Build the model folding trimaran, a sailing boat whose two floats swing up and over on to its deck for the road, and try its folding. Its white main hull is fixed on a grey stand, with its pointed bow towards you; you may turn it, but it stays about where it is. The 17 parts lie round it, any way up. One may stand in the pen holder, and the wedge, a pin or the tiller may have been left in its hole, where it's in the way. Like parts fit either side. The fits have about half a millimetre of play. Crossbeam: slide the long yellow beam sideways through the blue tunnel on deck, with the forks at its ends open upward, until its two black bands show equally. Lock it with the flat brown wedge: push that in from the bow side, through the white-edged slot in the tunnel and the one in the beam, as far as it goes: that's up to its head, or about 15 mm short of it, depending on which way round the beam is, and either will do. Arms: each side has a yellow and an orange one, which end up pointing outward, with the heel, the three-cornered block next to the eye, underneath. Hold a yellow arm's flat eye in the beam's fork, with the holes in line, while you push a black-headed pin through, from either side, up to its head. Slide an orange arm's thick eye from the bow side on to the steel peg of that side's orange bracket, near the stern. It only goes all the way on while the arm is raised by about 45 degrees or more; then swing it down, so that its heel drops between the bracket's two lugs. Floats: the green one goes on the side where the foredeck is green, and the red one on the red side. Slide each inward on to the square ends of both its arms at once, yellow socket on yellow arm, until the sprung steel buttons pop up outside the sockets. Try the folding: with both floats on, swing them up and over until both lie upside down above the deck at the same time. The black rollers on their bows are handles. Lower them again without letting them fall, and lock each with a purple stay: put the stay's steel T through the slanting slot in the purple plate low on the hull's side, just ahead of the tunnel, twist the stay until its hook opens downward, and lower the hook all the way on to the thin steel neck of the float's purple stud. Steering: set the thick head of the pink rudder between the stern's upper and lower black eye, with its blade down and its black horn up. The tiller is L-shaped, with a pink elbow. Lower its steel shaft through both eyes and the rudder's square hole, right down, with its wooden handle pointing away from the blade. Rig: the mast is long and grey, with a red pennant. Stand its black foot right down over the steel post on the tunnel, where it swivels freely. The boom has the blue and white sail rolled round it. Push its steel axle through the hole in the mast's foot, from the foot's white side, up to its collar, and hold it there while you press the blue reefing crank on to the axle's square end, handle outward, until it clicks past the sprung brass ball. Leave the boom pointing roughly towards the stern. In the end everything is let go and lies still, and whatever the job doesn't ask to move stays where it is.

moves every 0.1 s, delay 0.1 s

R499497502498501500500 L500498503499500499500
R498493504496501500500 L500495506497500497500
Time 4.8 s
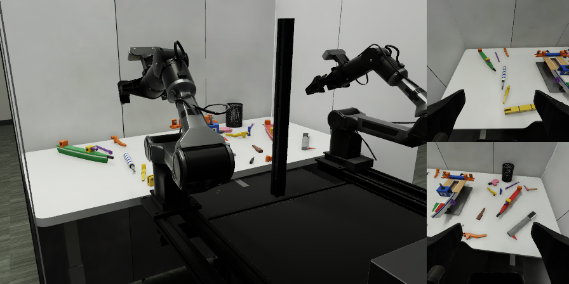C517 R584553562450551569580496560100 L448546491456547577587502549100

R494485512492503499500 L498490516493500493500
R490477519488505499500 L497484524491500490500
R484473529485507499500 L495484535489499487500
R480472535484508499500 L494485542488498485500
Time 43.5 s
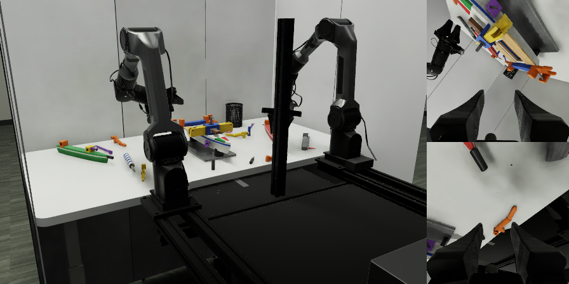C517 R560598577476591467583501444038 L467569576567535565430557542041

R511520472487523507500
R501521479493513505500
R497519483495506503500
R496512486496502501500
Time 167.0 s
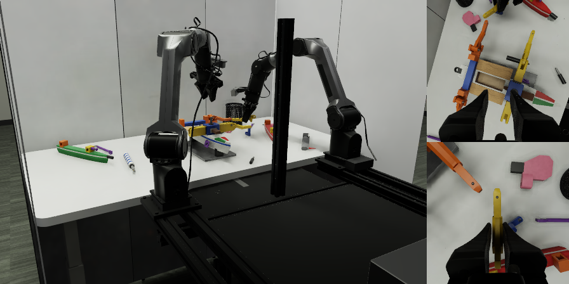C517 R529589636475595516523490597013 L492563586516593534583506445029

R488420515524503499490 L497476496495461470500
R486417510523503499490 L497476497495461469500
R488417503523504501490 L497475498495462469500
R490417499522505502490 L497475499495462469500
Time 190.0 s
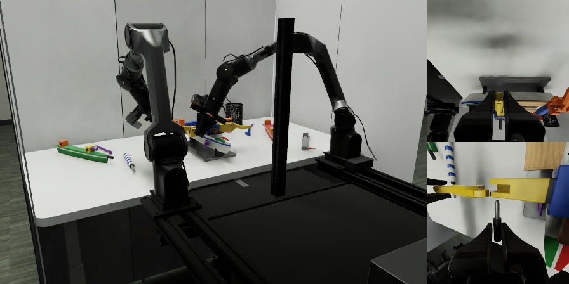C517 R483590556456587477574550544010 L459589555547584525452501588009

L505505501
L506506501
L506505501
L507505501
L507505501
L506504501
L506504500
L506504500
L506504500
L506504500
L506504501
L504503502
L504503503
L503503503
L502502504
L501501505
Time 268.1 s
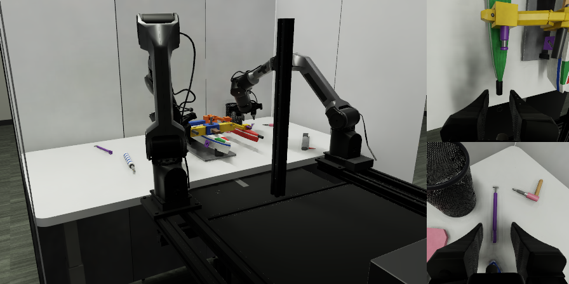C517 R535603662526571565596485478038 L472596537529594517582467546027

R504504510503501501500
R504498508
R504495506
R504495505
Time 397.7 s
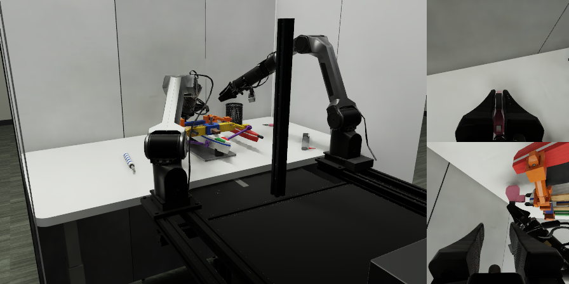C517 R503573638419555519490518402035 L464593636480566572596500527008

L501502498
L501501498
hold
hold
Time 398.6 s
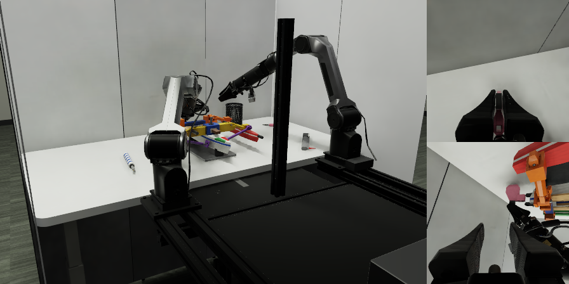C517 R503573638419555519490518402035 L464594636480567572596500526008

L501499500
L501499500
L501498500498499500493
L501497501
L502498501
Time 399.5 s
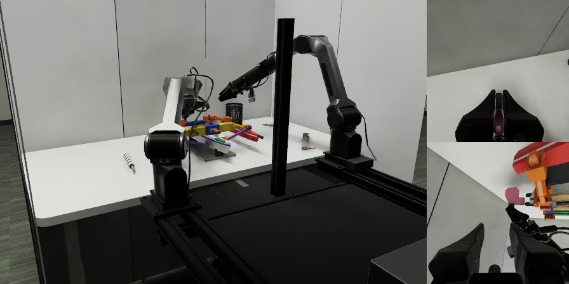C517 R503573638419555519490518402035 L464592637479567571596500528008

L502505500
L501505500
L501505500
L501505500
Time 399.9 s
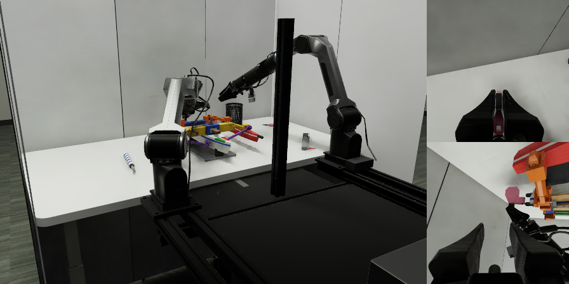C517 R503573638419555519490518402035 L464592637479568571596500528008

L501505500
L501505500
L501505500
L501505500
L501504500
L501503500
L501502500
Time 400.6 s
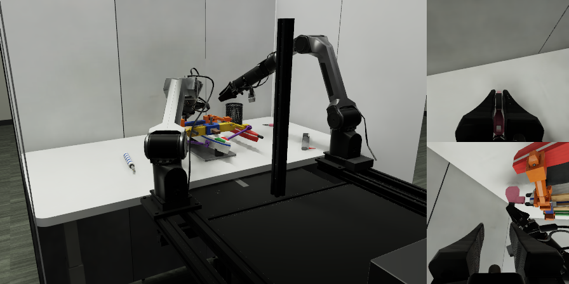C517 R503573638419555519490518402035 L465593637479568570596501528008

L501503500
L501502500
L501502500
L501502500
L501503500
L501502500
L500502500
L500502500
L500502500
L500502500
L500502500
L500502499
L501501499
L502500498
L502500497
L502500495
L503500493
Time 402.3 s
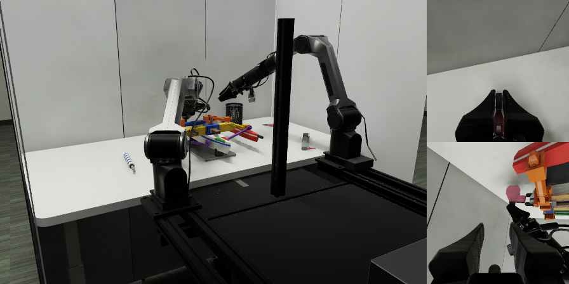C517 R503573638419555519490518402035 L465593636479569570596501527008

L503501492
L503500492
L503500493
L502501493
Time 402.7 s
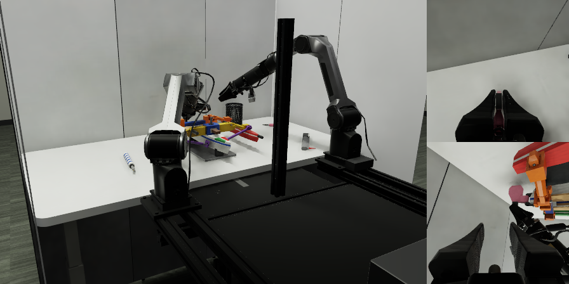C517 R503573638419555519490518402035 L466593633479569570596501528008

L502501494
L502501496
L501501498
hold
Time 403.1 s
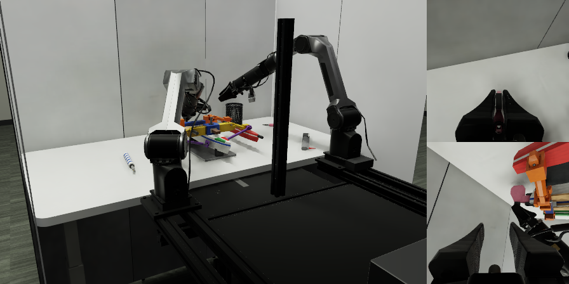C517 R503573638419555519490518402035 L466593632479568570596501528008

hold
hold
hold
hold
hold
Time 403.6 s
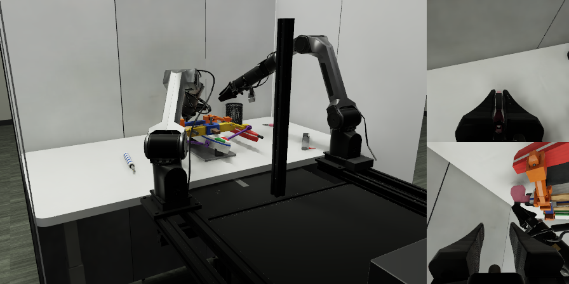C517 R503573638419555519490518402035 L466593632479568570596501528008

hold
R501500503503497498500 L501501499499500500522
R503501506507495497500 L501501499499500500522
R508504512517488493493 L501498499499500500516
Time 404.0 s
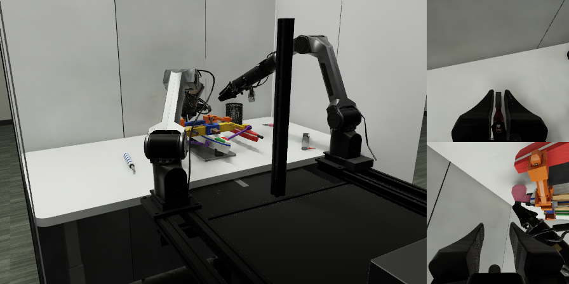C517 R503572640419555520490521403035 L466593632479568570596501527027

R513508516525482489493 L500496499
R518511520531475485500 L500490497
R521513521534472483500 L499485496
R524514521535470482500 L500486497
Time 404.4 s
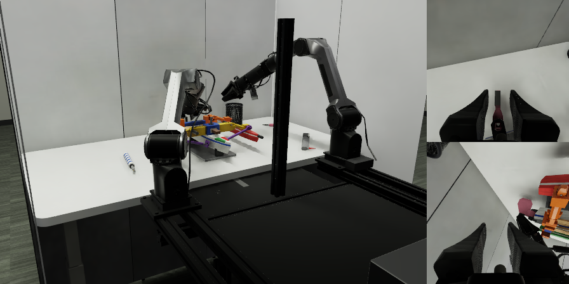C517 R508575648421559520515549414028 L466592631479569570596502527028

R526515521535470481500 L500489498
R529516522534469480500 L500494499
R532517522533468479500 L499496499
R535519522532468479500 L499496499
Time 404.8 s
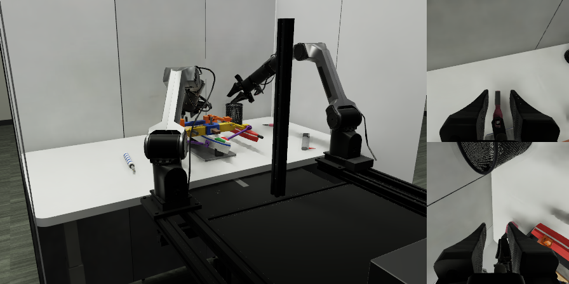C517 R516579656427566519549570448028 L467591631479568570596501527028

R538519522531467478500 L499496499
R541520522530467477500 L499496500
R544520522530466476500 L499495500
R547520522528466475500 L499495500
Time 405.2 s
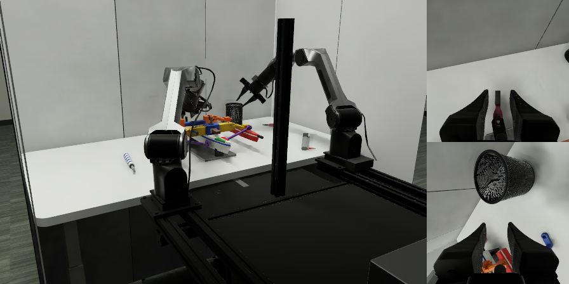C517 R529585665436574519575566494028 L467591631479569570596502527028

R550521521527465475500 L499495500
R553521520524464474500 L499495500
R556520520523464473500 L499495500
R559520518520464472500 L499495500
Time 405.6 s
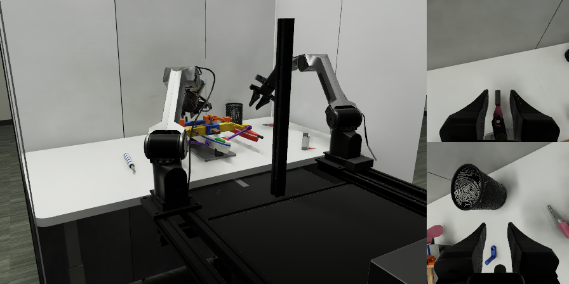C517 R545592672449584519582540541028 L467591631479569570596502527028

R561519517519464472500 L499495500
R549524513514471477500 L499495500
R537529510509477482500 L499495501
R518527505504486489500 L499496501
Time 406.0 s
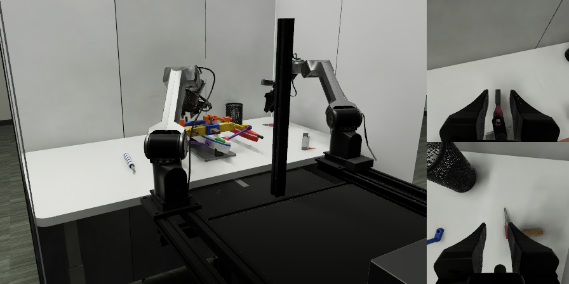C517 R563600678464591520568510573028 L467591631479569569596502527028

R506523502502492494500 L499496501
R501513499501497497500 L499496501
R500505500 L499496501
R500502500 L499497501
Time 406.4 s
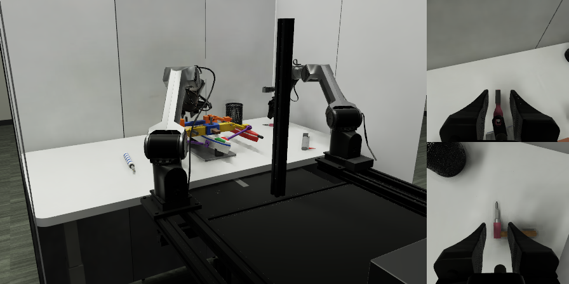C517 R564605678466592519565509575028 L467590631479569569596502527028

L499497501
L499497501
L499497501
L499497501
L499498501
hold
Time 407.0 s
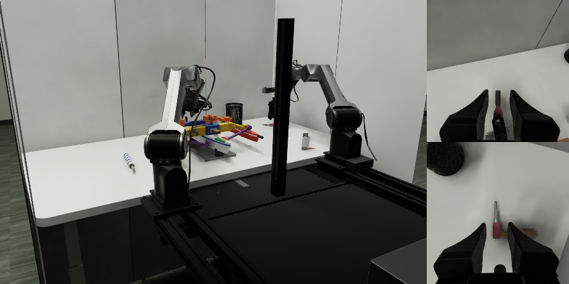C517 R564605678466592520565508576028 L467590631479569570596501527028

hold
hold
hold
hold
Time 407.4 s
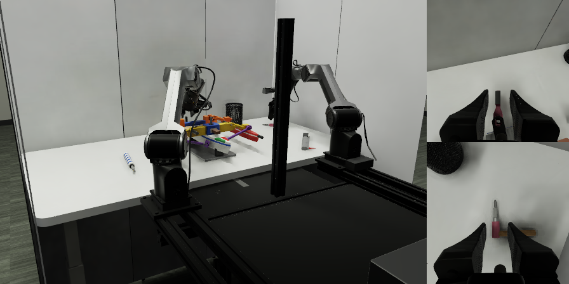C517 R564605678467592520565507576028 L467590631479569570596501527028

hold
hold
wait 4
R498506500
R496511501
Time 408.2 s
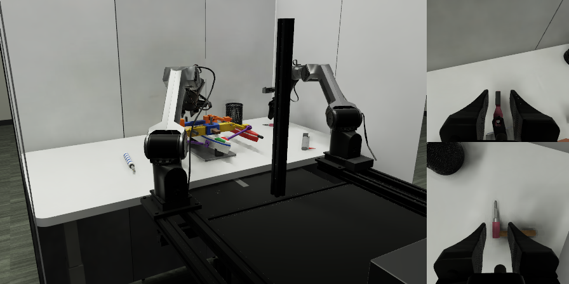C517 R564605678467592520565507576028 L466590631479569570596501528028

R494518502
R493524502
R495527501
R496525500
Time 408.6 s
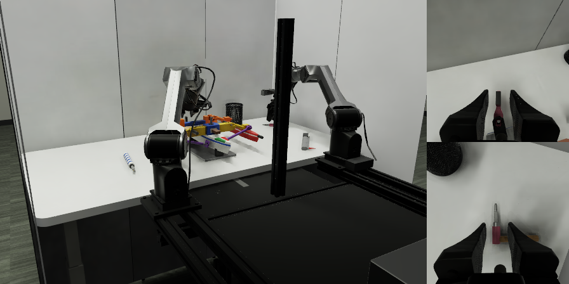C517 R562609679467592521565506576028 L466590631479569570596501528028

R498517499498499500472
R499511499498499500472
R499507499499500500486
R499507499499500500488
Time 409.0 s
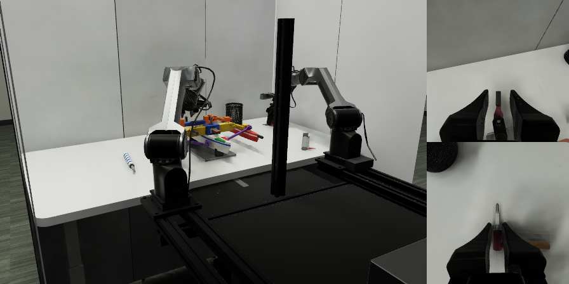C517 R562612679467592521564506576012 L466590631479569570596501528028

R499507498498500500488
R499507498498500500488
R499507498
R499507498
R499507498
R499506498
R500506497
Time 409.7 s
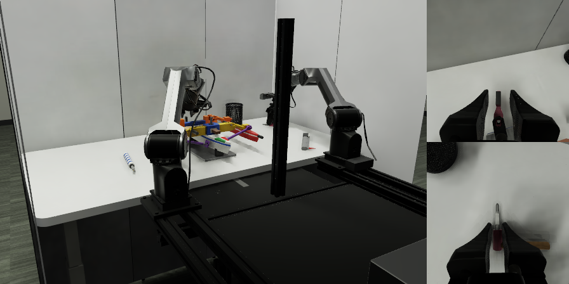C517 R562612680467592521564506577012 L466590631479569570596501528028

R500506497
R500506497
R500506497
R500506497
R500506497
R500506497
R500506497
R500506497
R500506497
R500506497
R500506497
R500505497
R501502495497503501490 L499494497
R501499493495505502490 L498487494499499500500
R501494488493510503490 L510474485498501500500
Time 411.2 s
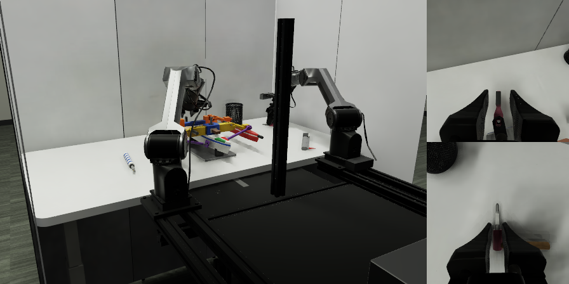C517 R562612680467592521565506575012 L466588630479569570596501528028

R500488483490514505490 L522464477497503500500
R489477478489519509490 L540458469497506500500
R477467477490521512490 L554456465498508499500
R459454473489524517490 L558458460498509499500
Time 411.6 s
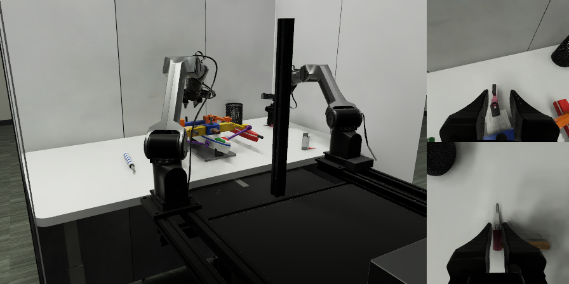C517 R560611672465593514577520561012 L475574623482570569597502524028

R446443471490527521490 L556461456498510499500
R441438468488529523490 L551463452498510499500
R440438465487531524490 L548464449498509499500
R444439459484532525490 L544466444498510499500
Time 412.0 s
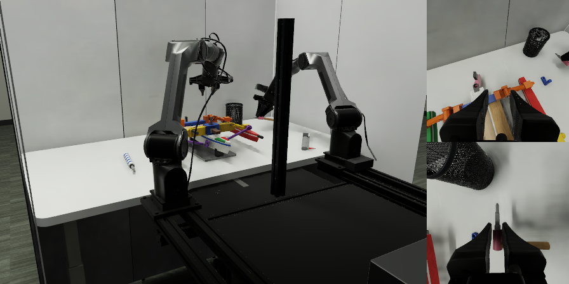C517 R542596660451587512585543531012 L493560608490571570599501513028

R447440455482532525490 L542467441498510499500
R452441451479532525490 L537471439498510499500
R456442448477532524490 L533473438498509499500
R462445444473532524490 L525480445498508499500
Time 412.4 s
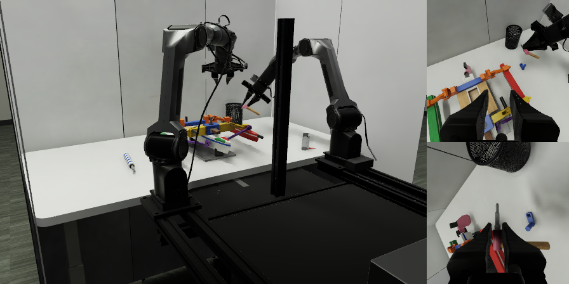C517 R524578640435575511573566482012 L507547587500572570600500500028

R466447442471532523490 L519485452499507499500
R473451441469532522490 L512492466499504499500
R478454441468531521490 L508497476499503500500
R486460442467530520490 L505500487
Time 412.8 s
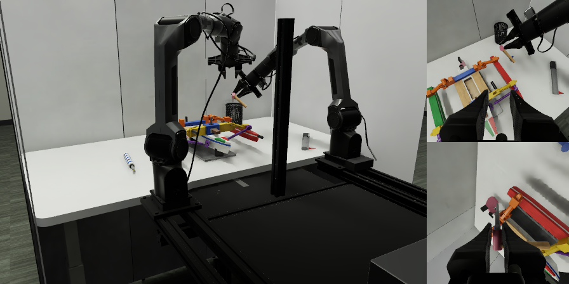C517 R515567622426566510550564442012 L511542577505572570600499494028

R490463442466530520490 L502502493
R496469444465528518490 L501503496
R500473446465527517490 L501504497
R504478455469524515490 L501504497
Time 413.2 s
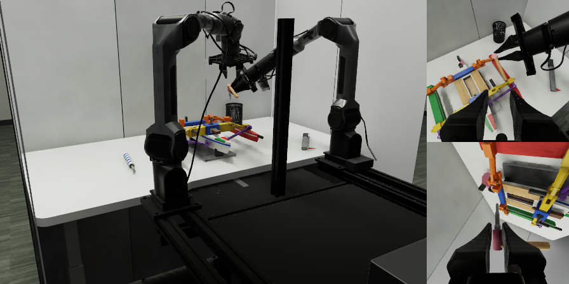C517 R513559602419557510518540410012 L511542576505572569600499494028

R505482463473521513490 L501503497
R505486476481515509490 L501503497
R505488485487511507490 L501503497
R503490494493507505490 L502503498
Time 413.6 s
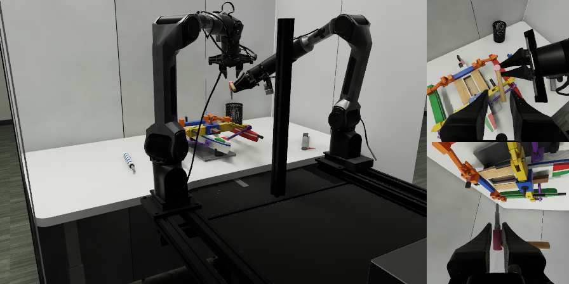C517 R514557591416553510498517401012 L511543576505572569600499494028

R502491499497504504490 L502502498
R502491501499503503490 L501502498
R502491501501502502490 L501502498
R502492502501503502490 L501502498
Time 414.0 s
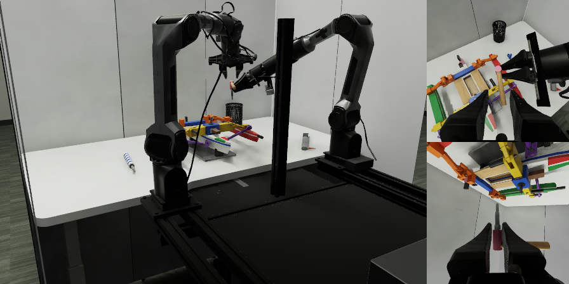C517 R514556590415552511496514401012 L511543576505572569600499494028

R502492502501502502490 L501502498
R502492502 L501502498
R502492502 L501502498
R502492502501502502490 L501502499
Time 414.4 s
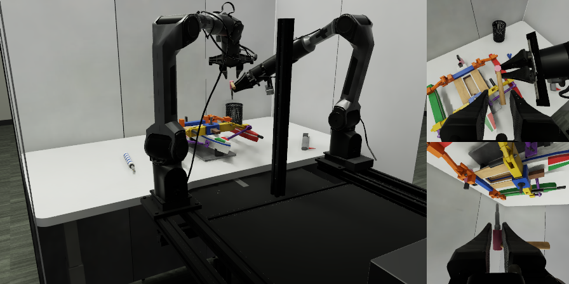C517 R514556590415552511496514401012 L512543575505572569600499494028

R502492502501502502490
R502492502501502502490
R502492503501502502490
R502492503501502502490
R502492502501502502490
R502492502501502502490
R502492502501502502490
R502492503501502502490
R502492502501502502490
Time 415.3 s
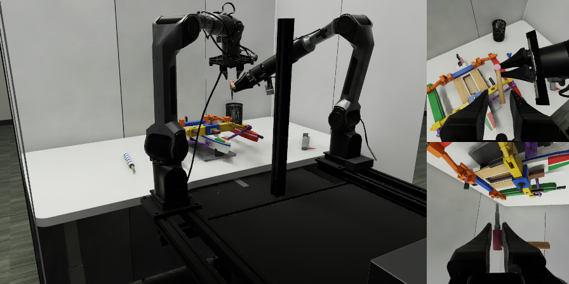C517 R514556590415552511496514401012 L512543575505572569600499494028

R501493502
R501494502
R501494502
R501494502
R501494502
R501494502
R501494502
R501495501
R501497501
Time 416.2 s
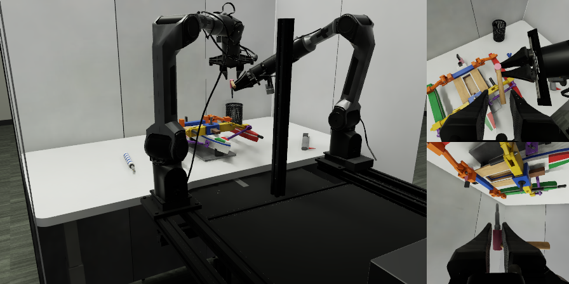C517 R514555590415551511495514401012 L512543575505572569600499494028

R501498501
hold
hold
L501503502499497498500
L501507504499494497500
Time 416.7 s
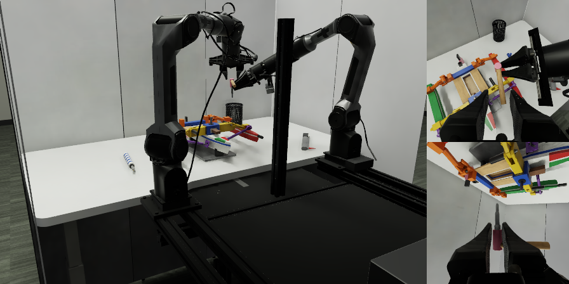C517 R514554590414551512495514401012 L512543575505572569600499495028

L503513508499490496500
L504518511498487495500
L504518513499490496500
L502515514499493497500
